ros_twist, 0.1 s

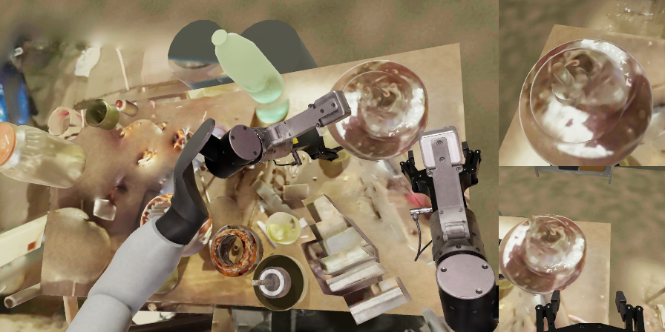R 467 -227 119, 80 13 -59, 15 -99 0, 71. L 541 -29 35, 37 -38 -85, -89 -39 -22, 71. Camera 283 -244 837, 21 42 -88, 8 -91 -41

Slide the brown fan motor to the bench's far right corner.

right_twist: {linear: {x: 0.000, y: 0.000, z: 0.000}, angular: {x: 0.00, y: 0.00, z: 0.00}}
right_gripper: {position: 0.071}
left_twist: {linear: {x: 0.016, y: -0.031, z: -0.004}, angular: {x: -0.03, y: 0.02, z: -0.01}}
left_gripper: {position: 0.071}
